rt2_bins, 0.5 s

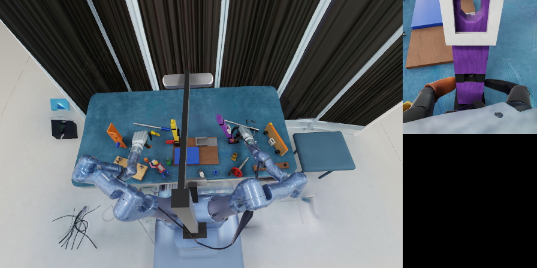R 450 -239 87, 6 78 -63, 99 -13 -8, 35, tips 2 99 115, -9 129 135, -13 79 74, -29 85 66, -47 88 59. L 422 258 107, 5 -48 -88, 100 4 3, 29, tips -2 101 113, 14 130 134, 23 76 91, 36 82 76, 55 87 71. Camera -157 -29 1265, 47 -2 -88, -5 -100 -1

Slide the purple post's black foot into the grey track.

0 133 173 120 181 111 140 255 128 128 128 128 128 128 128 128 128 128 128 128 128 128 128 128 128 128 128 128 128 167 128 128 128 128 128 128 128 128 128 128 128 128 128 128 128
